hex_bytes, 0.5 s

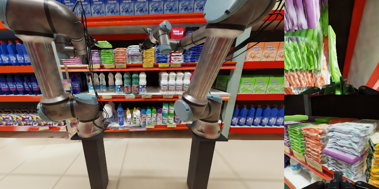R -12 -155 980, -56 34 76, 80 0 59, 0. L -401 -232 1007, 67 -1 74, -1 -100 0, 11. Camera -49, 0 25 97, 100 2 0

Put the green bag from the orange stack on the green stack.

800800800800800800FE98CB77A90E7A481A85AFEE
